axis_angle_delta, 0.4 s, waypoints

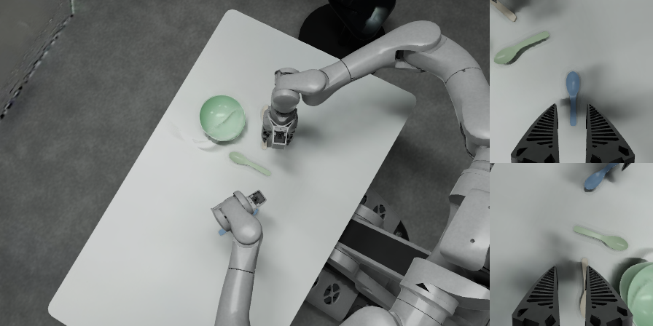R 431 -117 54, -7 12 -99, 89 45 -1, 64. L 400 173 56, 0 0 -100, -93 37 0, 65. Camera 328 227 1366, 11 -17 -98, -84 -54 0

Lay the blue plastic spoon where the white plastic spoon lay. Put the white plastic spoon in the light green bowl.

right position: 5.5 -2.1 -0.4; rotation: -0.88 -0.45 0.17 7.9; gripper: 6.6
left position: 0.0 0.0 0.0; rotation: 0.45 0.08 -0.89 0.1; gripper: 6.6
